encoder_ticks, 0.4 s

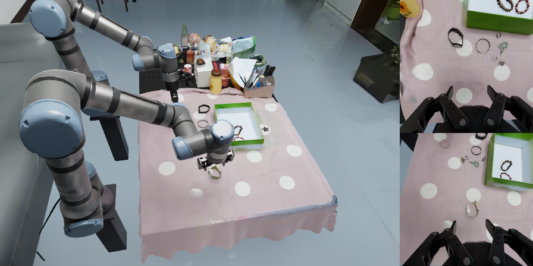R joints -80 -99 -116 -52 106 -87, 502 -276 118, 1 28 -96, 99 11 4, 76. L joints -90 -85 -132 -50 87 -2, 389 151 100, 6 -5 -100, 2 -100 6, 88. Camera 337 -904 996, 12 68 -72, 99 -17 0
1133,927,726,1452,3250,1061,76,1022,1087,543,1483,3036,2025,88

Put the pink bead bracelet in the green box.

1133,927,726,1452,3251,1061,76,919,1014,491,1566,3072,1922,88
